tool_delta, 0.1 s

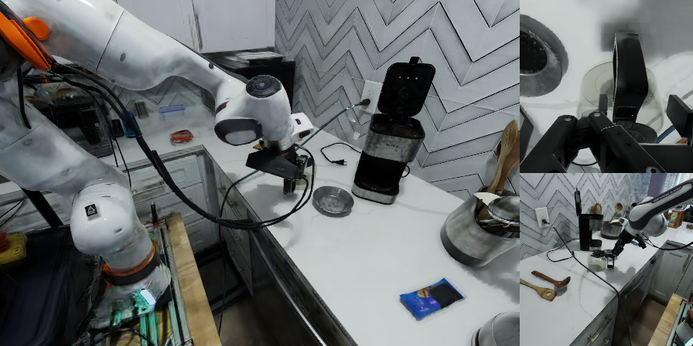R 87 407 596, 25 88 40, -86 1 51, 60. Camera 515, -1 57 82, 100 2 0

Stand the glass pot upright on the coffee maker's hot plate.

R494493524499500500504
